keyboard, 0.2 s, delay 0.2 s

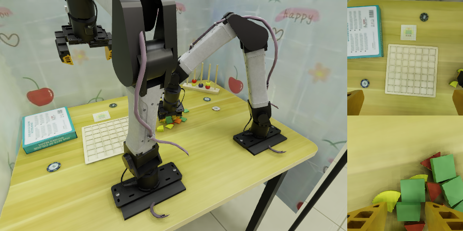R -22 453 659, -11 92 37, 96 1 27, 40. L -250 163 552, -25 88 40, 87 2 50, 94. Camera 474, 0 56 83, 100 0 0

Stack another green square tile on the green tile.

R> x21
